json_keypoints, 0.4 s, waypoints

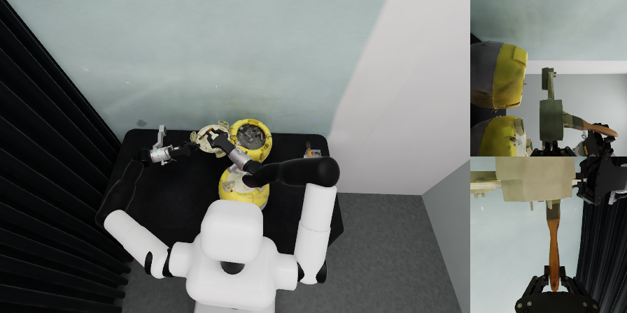R 520 121 419, 68 73 3, -73 69 -2, 18. L 540 183 285, 27 -96 5, 0 5 100, 4. Camera -179 -13 1346, 53 2 -85, 4 -100 0
{"right": {"points": [438.2, 33.5, 414.9, 534.1, 107.9, 419.2, 506.5, 133.9, 418.3]}, "left": {"points": [507.9, 298.8, 279.8, 540.3, 184.0, 297.4, 540.4, 182.9, 273.5]}}

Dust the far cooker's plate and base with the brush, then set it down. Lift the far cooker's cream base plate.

{"right": {"points": [435.1, -40.8, 413.5, 524.9, 39.4, 416.3, 510.4, 53.1, 415.8]}, "left": {"points": [508.0, 298.7, 281.2, 540.5, 183.9, 297.3, 540.7, 182.8, 277.3]}}
